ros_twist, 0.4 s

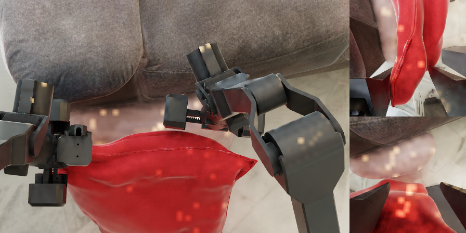R 348 -170 5, 6 10 -99, -31 -95 -11, 86. L 337 117 40, 3 -13 -99, -97 22 -6, 51. Camera 148 -60 991, 23 -5 -97, -21 -98 0

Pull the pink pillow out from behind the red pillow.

right_twist: {linear: {x: 0.027, y: 0.023, z: -0.014}, angular: {x: 0.01, y: -0.11, z: 0.12}}
right_gripper: {position: 0.086}
left_twist: {linear: {x: -0.058, y: 0.015, z: 0.015}, angular: {x: -0.02, y: -0.11, z: 0.00}}
left_gripper: {position: 0.045}
